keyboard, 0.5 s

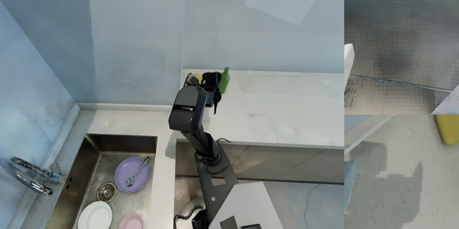R 126 603 602, -25 61 76, 71 -42 57, 100. L 99 618 -379, -93 35 -13, -12 3 99, 101. Camera 964, 0 80 60, 100 0 0

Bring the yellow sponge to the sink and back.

R> d20 r17 w51 i6 q3
